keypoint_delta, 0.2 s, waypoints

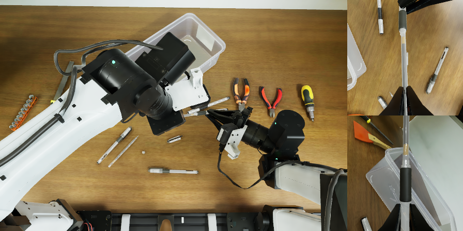R 107 601 233, -85 14 51, 24 -75 61, 10. L 4 529 201, 30 95 12, 37 1 -93, 3. Camera 747, 1 93 36, 100 -1 0

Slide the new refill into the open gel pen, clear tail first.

R501503503501488504496503491 L504503502498499504502499496
